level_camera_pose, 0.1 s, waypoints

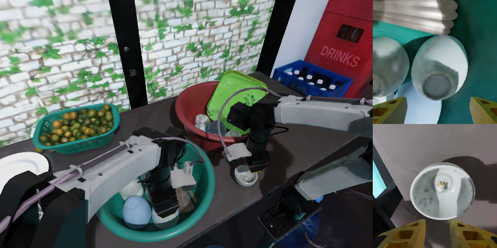R 217 553 403, 3 100 -3, -19 4 98, 21. L -69 552 280, -1 100 -1, 41 -1 -91, 57. Camera 651, 0 67 74, 100 0 0
R554638351503600497481504598021 L483638320499600499541499409057

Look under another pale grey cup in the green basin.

R553625352501600499480501598021 L479636330499600499541499409058
